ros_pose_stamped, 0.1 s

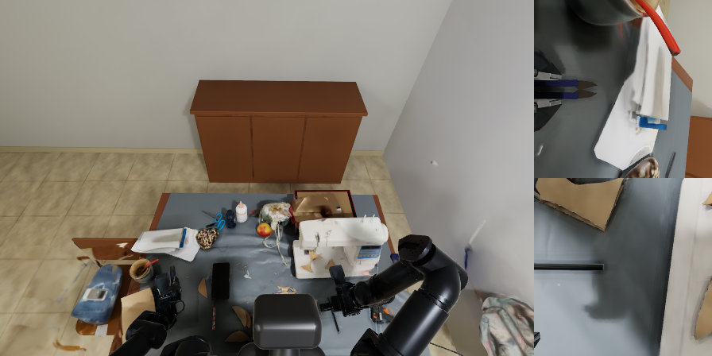R 266 -245 67, 13 3 -99, 18 -98 0, 107. L 383 456 20, 80 22 -55, 26 -96 0, 18. Camera -80 44 1269, 65 0 -76, 1 -100 1
right_pose: {position: {x: 0.2661, y: -0.2450, z: 0.0666}, orientation: {x: -0.994, y: -0.088, z: -0.068, w: 0.008}}
right_gripper: {position: 0.1066}
left_pose: {position: {x: 0.3835, y: 0.4562, z: 0.0200}, orientation: {x: -0.873, y: -0.117, z: -0.468, w: 0.065}}
left_gripper: {position: 0.0185}

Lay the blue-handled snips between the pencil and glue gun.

right_pose: {position: {x: 0.2661, y: -0.2450, z: 0.0666}, orientation: {x: -0.994, y: -0.089, z: -0.068, w: 0.008}}
right_gripper: {position: 0.1062}
left_pose: {position: {x: 0.3820, y: 0.4552, z: 0.0217}, orientation: {x: -0.875, y: -0.116, z: -0.465, w: 0.062}}
left_gripper: {position: 0.0053}
